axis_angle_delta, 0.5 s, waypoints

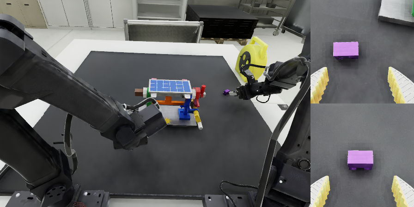R 515 -366 44, 64 44 -64, 57 -82 1, 55. L 213 116 52, 64 11 -77, 21 -98 4, 54. Camera -155 38 522, 76 -1 -65, 2 -100 4

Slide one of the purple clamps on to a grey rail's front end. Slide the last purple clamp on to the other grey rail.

right position: 0.0 0.0 0.0; rotation: 0.69 -0.36 -0.63 0.1; gripper: 5.5
left position: -0.2 1.3 -0.2; rotation: 0.82 -0.51 0.25 3.2; gripper: 5.4
